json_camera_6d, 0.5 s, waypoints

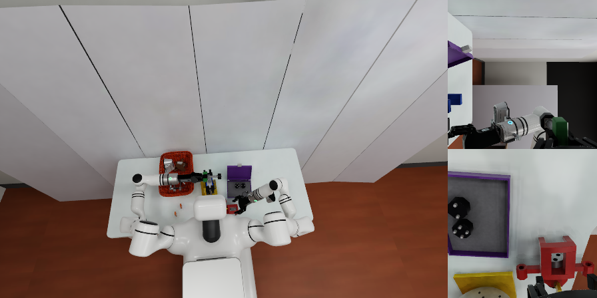R 68 324 1342, -58 48 66, 15 86 -49, 61. L -92 141 1190, 100 -5 5, 1 -50 -87, 15. Camera 1420, 0 -50 -87
{"right": {"position": [0.068, 0.324, 1.342], "rotation": [0.802, 0.184, 0.568, 0.153, 0.856, -0.493], "gripper": 0.061}, "left": {"position": [-0.092, 0.141, 1.190], "rotation": [-0.069, -0.864, 0.500, 0.013, -0.501, -0.865], "gripper": 0.015}}

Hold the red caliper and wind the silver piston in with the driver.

{"right": {"position": [0.040, 0.346, 1.374], "rotation": [0.803, 0.186, 0.566, 0.149, 0.857, -0.493], "gripper": 0.062}, "left": {"position": [-0.092, 0.141, 1.190], "rotation": [-0.069, -0.864, 0.499, 0.014, -0.501, -0.865], "gripper": 0.000}}
